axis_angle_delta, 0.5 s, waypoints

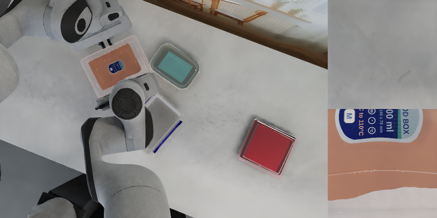R 519 155 126, 20 23 -95, 75 -66 0, 17. L 628 278 149, -21 -24 -95, 74 -67 0, 14. Camera 438 -14 973, 8 4 -100, 40 -92 0

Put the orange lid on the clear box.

right position: -3.1 -5.7 2.0; rotation: 0.30 -0.29 0.91 7.0
left position: -5.9 -6.3 -0.2; rotation: -0.21 0.25 0.94 8.1; gripper: 1.5
